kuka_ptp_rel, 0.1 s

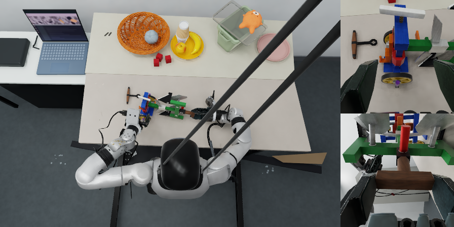R joints -57 -51 60 43 107 68 65, 276 -72 88, 4 100 -2, -8 -2 -100, 59. L joints 89 96 89 -54 -112 10 30, 251 165 149, 82 -21 -54, -21 -98 7, 62. Camera -37 39 1046, 31 0 -95, 1 -100 1

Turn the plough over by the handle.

R: PTP_REL {A1 -0.06, A2 0.00, A3 0.00, A4 0.11, A5 -0.25, A6 0.06, A7 0.25}
R: GRIP(18.8)
L: GRIP(61.9)
